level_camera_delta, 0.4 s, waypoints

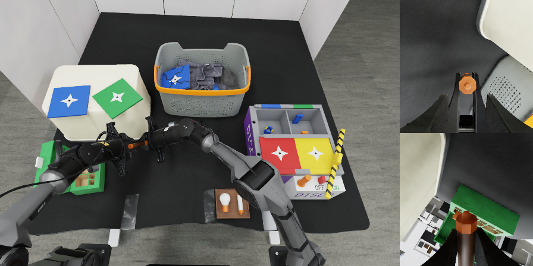R -192 735 374, -80 59 6, 28 46 -84, 15. L -213 688 341, 29 80 53, -27 -46 84, 34. Camera 857, 2 87 50, 100 -2 0

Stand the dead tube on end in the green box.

R500500500500500500485 L479506496510518464499
